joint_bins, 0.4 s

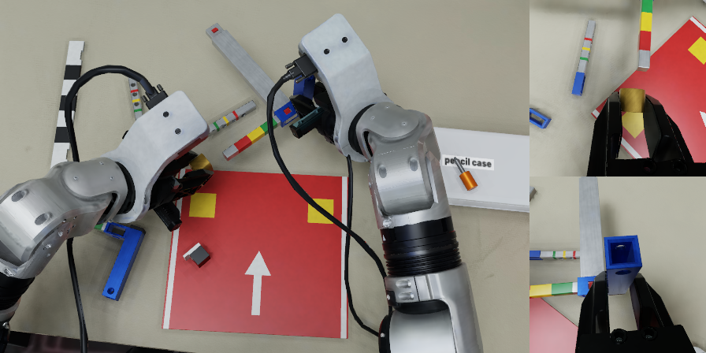R joints -65 -17 19 34 7 48 39, 420 3 91, 50 61 -61, 77 -64 0, 16. L joints -34 34 -10 -23 -37 75 -12, 319 97 71, 57 -44 -69, -61 -79 0, 20. Camera 99 -29 689, 34 8 -94, 23 -97 0

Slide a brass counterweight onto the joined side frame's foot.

128 128 128 128 128 128 128 0 120 126 125 133 127 132 128 0
